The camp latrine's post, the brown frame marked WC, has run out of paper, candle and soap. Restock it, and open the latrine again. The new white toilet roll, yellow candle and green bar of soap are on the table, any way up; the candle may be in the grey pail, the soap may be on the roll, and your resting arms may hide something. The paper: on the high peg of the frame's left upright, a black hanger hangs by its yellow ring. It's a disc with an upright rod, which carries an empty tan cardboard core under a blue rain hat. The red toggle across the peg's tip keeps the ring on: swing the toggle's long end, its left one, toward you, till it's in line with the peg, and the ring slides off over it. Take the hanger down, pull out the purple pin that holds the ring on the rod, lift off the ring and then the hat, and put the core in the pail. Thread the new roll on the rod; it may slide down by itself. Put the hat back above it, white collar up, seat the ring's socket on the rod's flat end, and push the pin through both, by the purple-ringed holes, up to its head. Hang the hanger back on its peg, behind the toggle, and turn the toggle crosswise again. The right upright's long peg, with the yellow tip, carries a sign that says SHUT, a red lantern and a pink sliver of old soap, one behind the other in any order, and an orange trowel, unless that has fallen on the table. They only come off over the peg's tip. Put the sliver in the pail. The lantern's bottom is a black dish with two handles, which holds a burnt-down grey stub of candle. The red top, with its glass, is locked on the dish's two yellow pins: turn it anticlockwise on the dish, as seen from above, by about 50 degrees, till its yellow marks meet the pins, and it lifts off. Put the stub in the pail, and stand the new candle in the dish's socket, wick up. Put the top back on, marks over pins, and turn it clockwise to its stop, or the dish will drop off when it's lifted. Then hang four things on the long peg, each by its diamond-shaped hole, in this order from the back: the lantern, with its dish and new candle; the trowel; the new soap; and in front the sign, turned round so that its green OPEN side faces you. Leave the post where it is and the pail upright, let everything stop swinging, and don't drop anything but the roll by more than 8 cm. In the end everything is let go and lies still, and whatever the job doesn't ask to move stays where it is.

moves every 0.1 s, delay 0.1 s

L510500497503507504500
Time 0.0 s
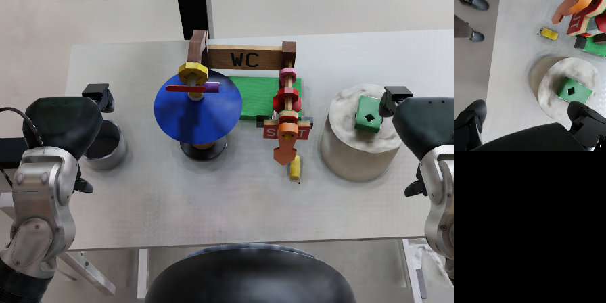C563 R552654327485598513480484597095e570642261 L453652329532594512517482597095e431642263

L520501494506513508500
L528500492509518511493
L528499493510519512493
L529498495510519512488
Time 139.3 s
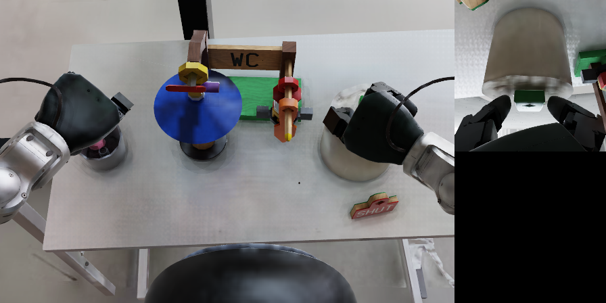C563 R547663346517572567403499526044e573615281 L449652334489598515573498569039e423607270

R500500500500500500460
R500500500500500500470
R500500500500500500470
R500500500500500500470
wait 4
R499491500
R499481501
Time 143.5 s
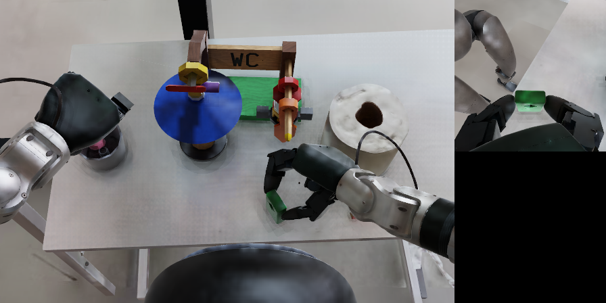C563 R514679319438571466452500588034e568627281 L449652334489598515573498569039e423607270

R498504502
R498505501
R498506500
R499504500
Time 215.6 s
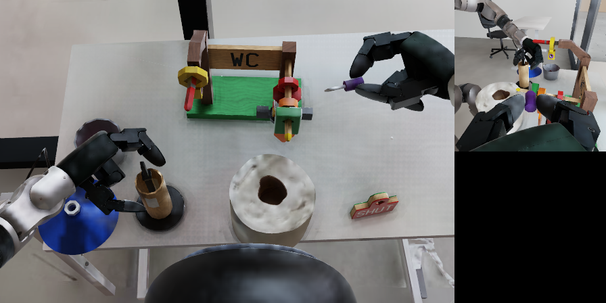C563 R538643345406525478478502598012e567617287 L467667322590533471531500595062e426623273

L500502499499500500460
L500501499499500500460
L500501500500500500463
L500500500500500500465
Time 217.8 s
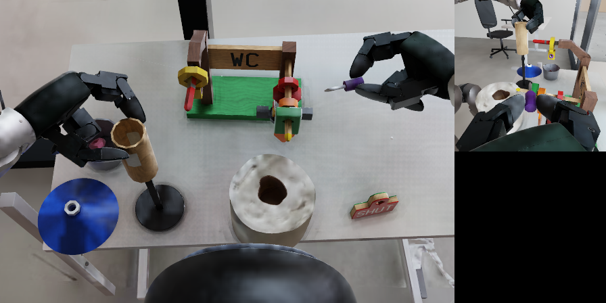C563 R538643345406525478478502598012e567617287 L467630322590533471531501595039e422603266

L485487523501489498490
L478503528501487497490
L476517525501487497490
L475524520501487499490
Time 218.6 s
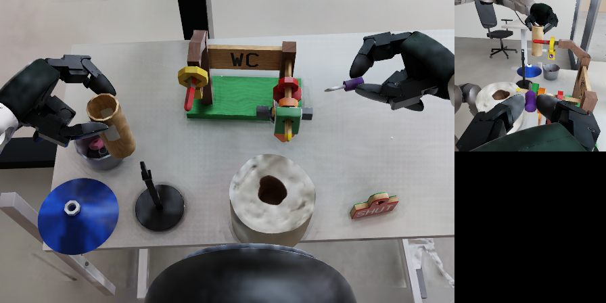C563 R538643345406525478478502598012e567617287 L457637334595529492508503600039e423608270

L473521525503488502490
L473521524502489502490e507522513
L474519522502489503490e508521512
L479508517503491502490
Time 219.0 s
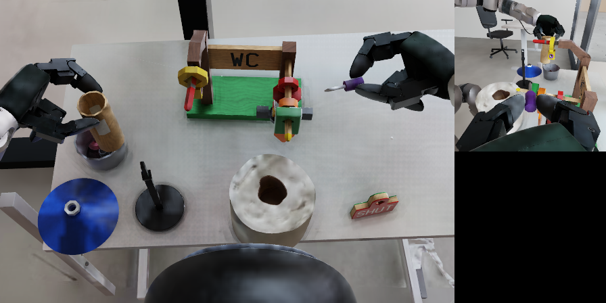C563 R538643345406525478478502598012e567617287 L450648342595530503496504600039e425615275

L484505512503492502490
L489509507503494502490
L491511506502494501490
L492508506502495501490
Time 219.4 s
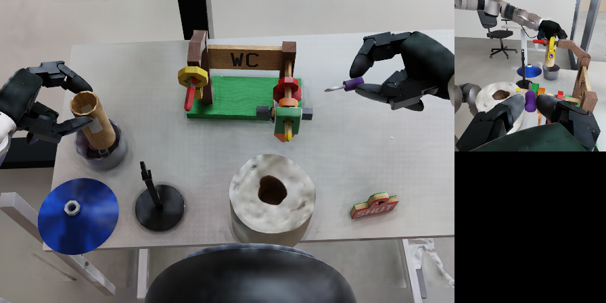C563 R538643345406525478478502598012e567617287 L445653345594531511487503599039e427620277

L494506504502497501490
L496505503502499501490
L497505502
L498505501
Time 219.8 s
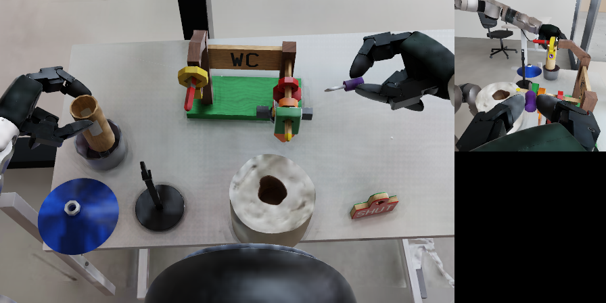C563 R538643345406525478478502598012e567617287 L444657346594531515484502599039e428623278

L498505501
L498504501
L498502501
L498499501
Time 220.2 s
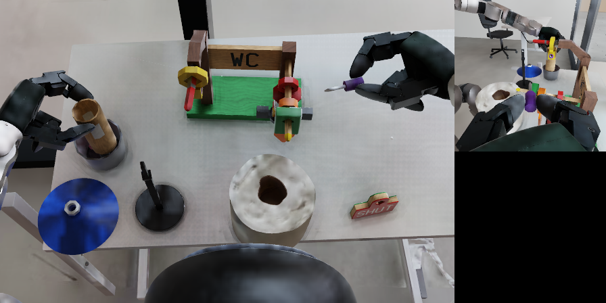C563 R538643345406525478478502598012e567617287 L444659346594531515484502599039e429624279

L498498501
L498498501
L499498501
L499498501
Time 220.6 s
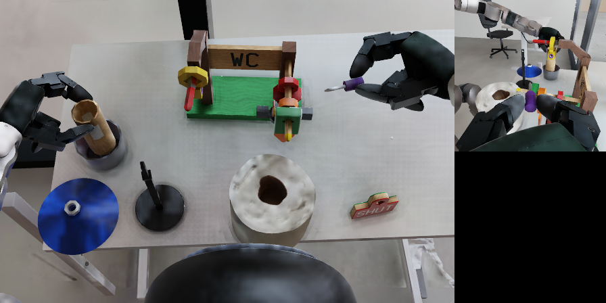C563 R538643345406525478478502598012e567617287 L444659346594531515484502599039e429624279

L499498501
L499498501
L499498501
L499498501
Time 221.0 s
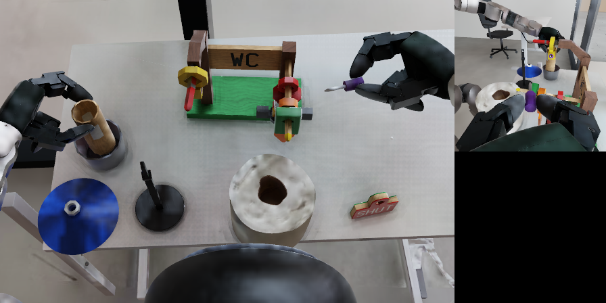C563 R538643345406525478478502598012e567617287 L444659346594531515484501599039e429624279

hold
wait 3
L500505498
L499510497
L499513496
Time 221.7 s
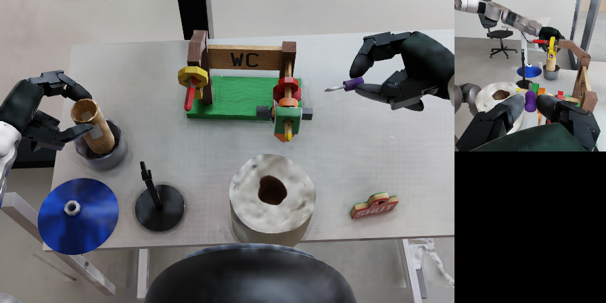C563 R538643345406525478478502598012e567617287 L443659346594532515484501599039e429624279

L500513496
L500509497501500500490
L501508499
L501508500
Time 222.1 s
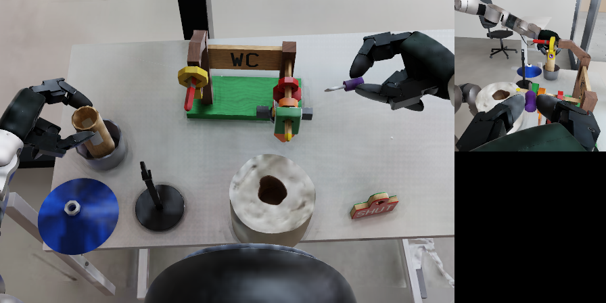C563 R538643345406525478478502598012e567617287 L443662345594532516484500599039e430626279

L501508500
L500508499
L501508499
L501509499
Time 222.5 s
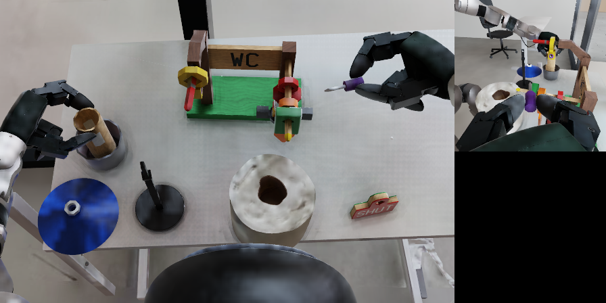C563 R538643345406525478478502598012e567617287 L443664346594532516483499599039e431628279

L501507499
L500505499
L500503499
L501503499
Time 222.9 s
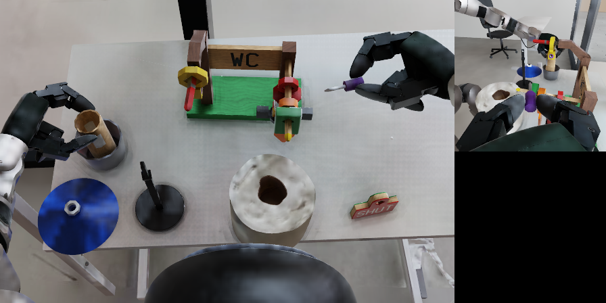C563 R538643345406525478478502598012e567617287 L443666346593532516483499599039e432629280

L502502499
L502501499
L502501499
hold
L499501499499500500527
L499501499499500500527
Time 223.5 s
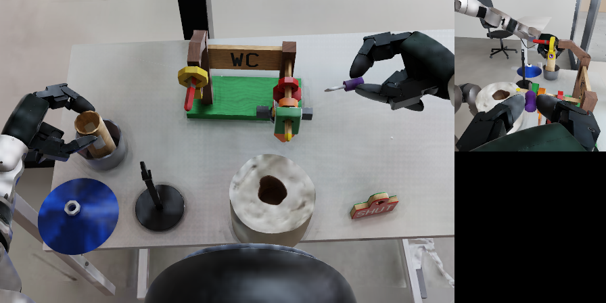C563 R538643345406525478478502598012e567617287 L443666346593532516483500599039e432629280

L499501499499500500524
L500501500500500500515
L500500500500500500511
L500500500500500500508
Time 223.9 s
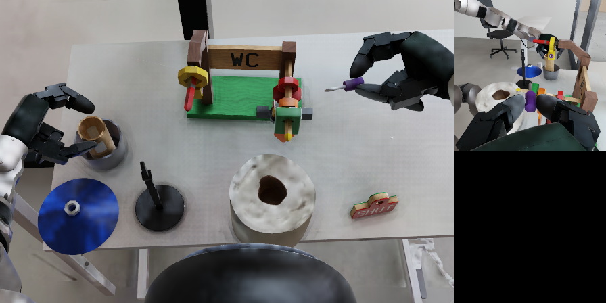C563 R538643345406525478478502598012e567617287 L443666346594532516483500599053e432629280

L500497501500500500507
L498494502500500501506
L494484501500500500505
L492475500500501500505
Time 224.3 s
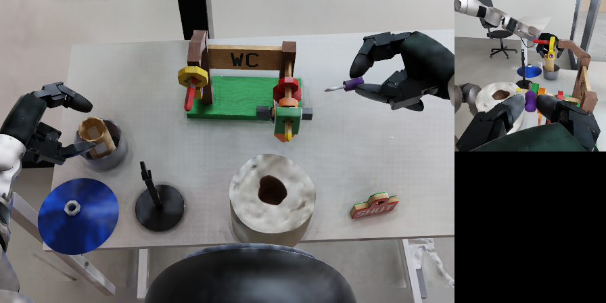C563 R538643345406525478478502598012e567617287 L442665346593533516483500599055e431628280

L494472496502503501505
L499472494505506502505
L506479492509510507505
L509487492512512510505
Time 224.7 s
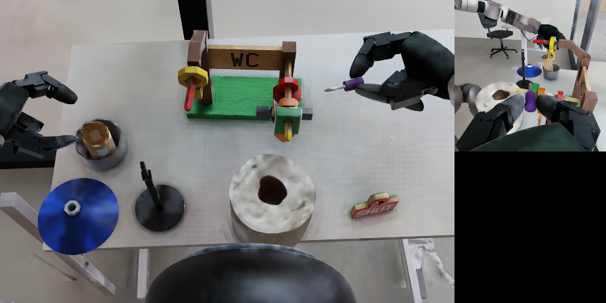C563 R538643345406525478478502598012e567617287 L439657344592536513487497599056e427623277

L517495487514514512500
L521498484514515512500
L529495480511517510500
L534492478509518508500
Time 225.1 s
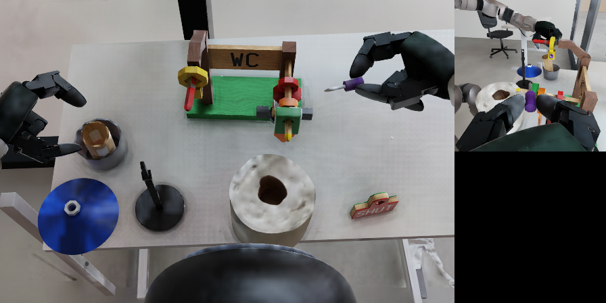C563 R538643345406525478478502598012e567617287 L443655339588547505504482598056e425620273

L529493481506515505500
L528489481504515506500
L528483480504515509500
L522485484503511508500
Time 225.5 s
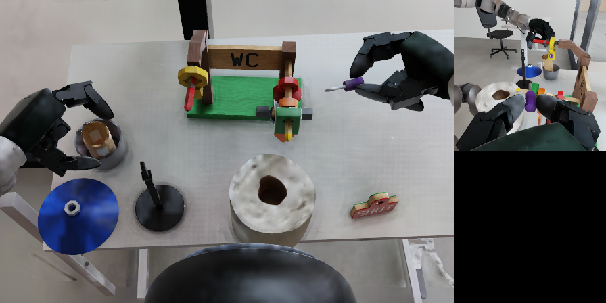C563 R538643345406525478478502598012e567617287 L453651332583555492525477594056e423616270

L522486486504512510500
L522485487505513512500
L523486487508516514500
L523489488509517514500
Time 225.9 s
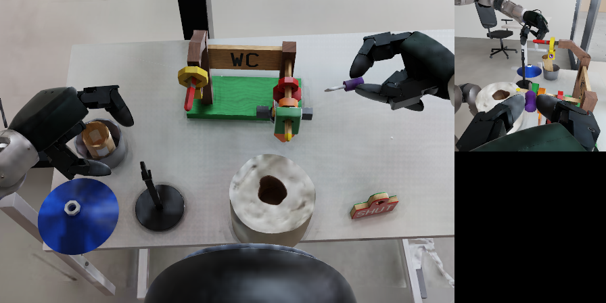C563 R538643345406525478478502598012e567617287 L460646326573566483542477588056e422610268

L521493490511517513500
L519496491512517512500
L518500490512518509500
L518502488513520506500
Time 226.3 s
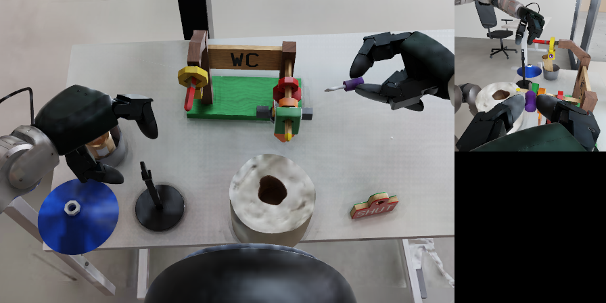C563 R538643345406525478478502598012e567617287 L467645322558578477562476574056e422608268

L521506483512522505500
L523510478510522505500
L530513479508520509500
L534515482506518512500e505516513
